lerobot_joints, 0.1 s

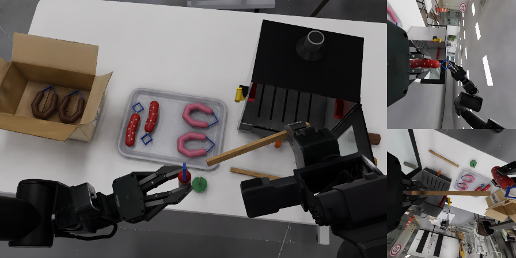R joints -33 -53 67 -140 61 51 62, 415 -114 289, 69 21 -70, 61 36 71, 10. L joints 128 132 54 -83 38 -70 19, 313 69 221, 47 -87 13, -88 -48 2, 25. Camera 153 21 894, 37 6 -93, 17 -99 0
{"right_j1.pos": -32.7, "right_j2.pos": -53.5, "right_j3.pos": 66.6, "right_j4.pos": -140.5, "right_j5.pos": 61.3, "right_j6.pos": 50.7, "right_j7.pos": 62.1, "right_grip.pos": 9, "left_j1.pos": 128.0, "left_j2.pos": 132.4, "left_j3.pos": 53.6, "left_j4.pos": -83.4, "left_j5.pos": 38.0, "left_j6.pos": -69.5, "left_j7.pos": 18.6, "left_grip.pos": 24}

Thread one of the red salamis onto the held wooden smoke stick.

{"right_j1.pos": -32.7, "right_j2.pos": -53.5, "right_j3.pos": 66.6, "right_j4.pos": -140.5, "right_j5.pos": 61.3, "right_j6.pos": 50.7, "right_j7.pos": 62.1, "right_grip.pos": 0, "left_j1.pos": 128.2, "left_j2.pos": 134.0, "left_j3.pos": 54.1, "left_j4.pos": -81.7, "left_j5.pos": 38.8, "left_j6.pos": -70.4, "left_j7.pos": 18.0, "left_grip.pos": 17}
